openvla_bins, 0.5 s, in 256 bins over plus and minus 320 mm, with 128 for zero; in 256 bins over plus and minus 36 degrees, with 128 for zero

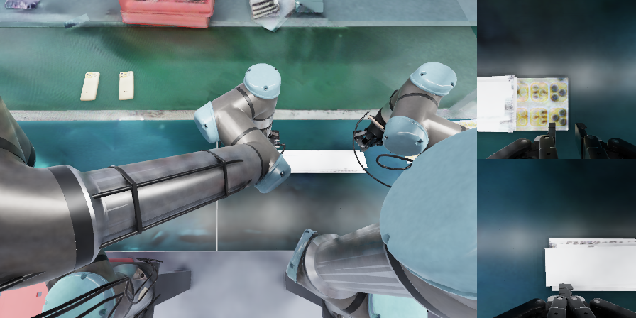R 398 -38 776, 0 41 91, -100 0 0, 0. L 51 -36 778, 0 40 92, -100 0 0, 26. Camera 760, 0 -40 -92

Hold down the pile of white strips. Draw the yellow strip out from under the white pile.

128 139 139 128 128 128 0 128 140 139 128 128 128 75
